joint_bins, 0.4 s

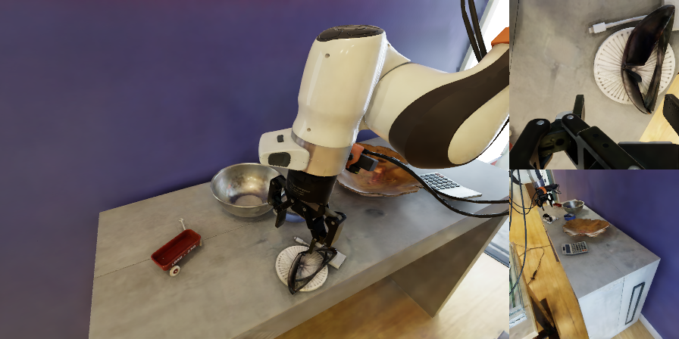R joints 34 40 20 -104 -27 146 -30, 397 542 87, 8 7 -99, -97 -22 -9, 76. Camera 153 773 446, 73 -43 -54, -51 -86 -1

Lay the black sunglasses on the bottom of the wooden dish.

124 127 131 125 136 123 126 219
